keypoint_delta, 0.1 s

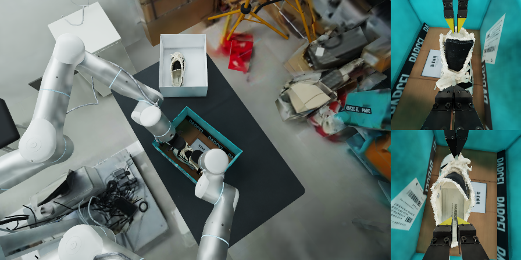R 44 1216 137, -12 99 9, 57 0 82, 5. L -86 1221 230, 28 94 -19, -57 0 -82, 0. Camera 1309, 0 96 26, 100 0 0

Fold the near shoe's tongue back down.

R501512499502500503497500496 L499496499499499500499499500
